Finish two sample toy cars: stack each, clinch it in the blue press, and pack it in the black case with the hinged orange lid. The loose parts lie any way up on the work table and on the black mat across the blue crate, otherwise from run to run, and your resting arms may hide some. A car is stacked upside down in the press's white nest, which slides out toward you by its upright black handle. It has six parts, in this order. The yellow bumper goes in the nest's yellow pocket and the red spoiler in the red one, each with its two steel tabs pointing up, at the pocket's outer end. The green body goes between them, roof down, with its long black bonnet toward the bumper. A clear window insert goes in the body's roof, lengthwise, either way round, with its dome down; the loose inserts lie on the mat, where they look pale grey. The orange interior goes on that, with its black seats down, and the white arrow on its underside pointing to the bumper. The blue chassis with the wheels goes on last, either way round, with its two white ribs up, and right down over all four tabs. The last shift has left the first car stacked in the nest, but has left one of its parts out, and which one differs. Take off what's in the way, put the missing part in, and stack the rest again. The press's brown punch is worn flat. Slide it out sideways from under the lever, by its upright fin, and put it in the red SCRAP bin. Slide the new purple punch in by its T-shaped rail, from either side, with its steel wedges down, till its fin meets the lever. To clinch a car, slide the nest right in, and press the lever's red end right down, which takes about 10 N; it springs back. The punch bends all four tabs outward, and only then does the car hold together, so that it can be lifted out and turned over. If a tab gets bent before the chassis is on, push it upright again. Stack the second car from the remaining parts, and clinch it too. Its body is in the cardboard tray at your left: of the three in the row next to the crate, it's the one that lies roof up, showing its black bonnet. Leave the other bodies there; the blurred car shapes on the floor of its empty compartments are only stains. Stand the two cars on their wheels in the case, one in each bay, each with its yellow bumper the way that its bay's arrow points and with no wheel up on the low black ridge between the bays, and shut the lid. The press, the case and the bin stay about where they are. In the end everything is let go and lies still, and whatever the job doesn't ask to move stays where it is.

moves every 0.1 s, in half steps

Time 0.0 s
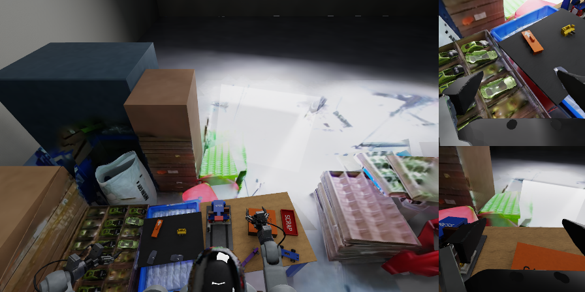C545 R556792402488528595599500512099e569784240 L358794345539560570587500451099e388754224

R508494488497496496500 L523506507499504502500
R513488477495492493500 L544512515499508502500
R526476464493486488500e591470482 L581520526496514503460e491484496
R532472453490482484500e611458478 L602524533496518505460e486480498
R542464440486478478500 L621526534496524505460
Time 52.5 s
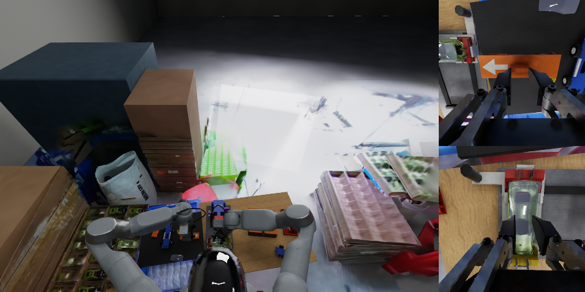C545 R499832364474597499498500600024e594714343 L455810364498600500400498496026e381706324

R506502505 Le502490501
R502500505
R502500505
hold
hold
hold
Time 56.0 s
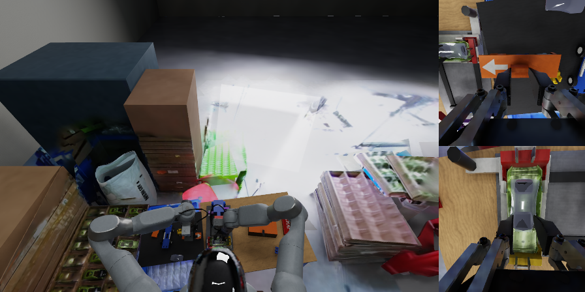C545 R503834364478597494500506600029e585701347 L460811364499600500400499496026e384705327

R530404461493506519500e576420463 L547510498501502498490
R559418437491510527471e616432434 L565508498
R584436427491512533471 L580510501
R612462430490516535482 L587510500
R616472443492518536500 L584512501
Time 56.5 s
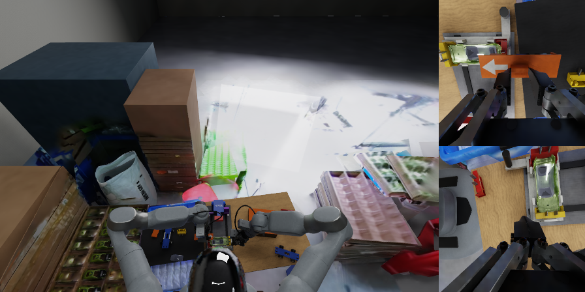C545 R522817350450586492508514599000e616691325 L479813364499600500400499498026e397708338

R624488460492520534500 L584516501
R628498475495520533500e599540346 L581520502500502500490
R636512495500524531500e574548360 L568524502
R636520508503528530500 L555528502
R635532523505526527500 L539530503
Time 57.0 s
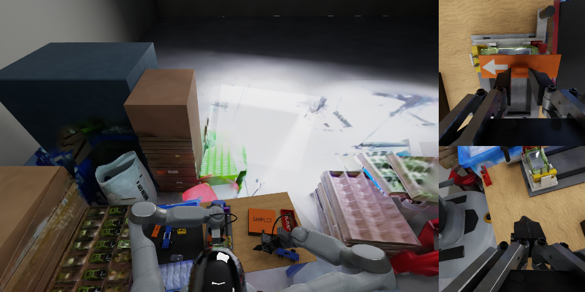C545 R553818346424565503520519596000e637700293 L497818363499600500400500499026e413713347

R636540535507528523500 L528530502
R627552555512530517500e498544504 L516528503e521504508
R613560570516530512500e491558522 L511526501500500500490e515502505
R573554575521522503500 L501514503
R544548575522518495500 L498504504
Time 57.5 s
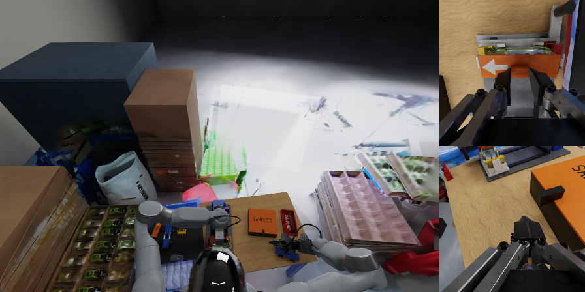C545 R578829362421553531541508591000e636710295 L501823363500600501400500499026e418715349

R515526556518512495500
R505518536512506493500e499522493
R499506520507502495500e502514486
R499498511
R498498504
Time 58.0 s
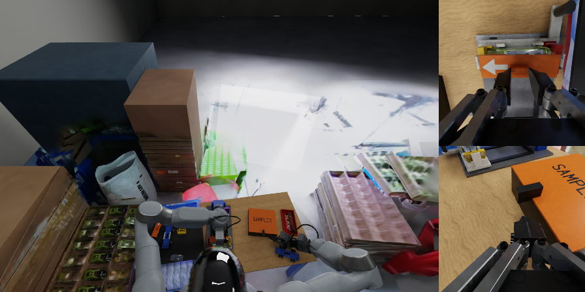C545 R580833368424553538545500589000e635714296 L501824363500600501400500499026e418715349

hold
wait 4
R488508507 L496508503499498497490
R475518515 L495516506500496496490
R467524517500498500500 L493516505
R472524517 L497514501
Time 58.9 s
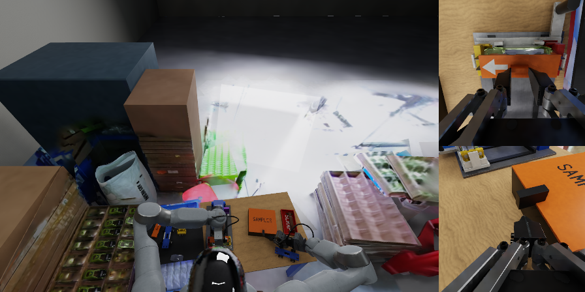C545 R574836371424553538544500590000e633717299 L500826365502600501400502497026e416717348

R477520516e493530501 L500508500
R480518513e496530494
R485510513
R489510510
R489508508
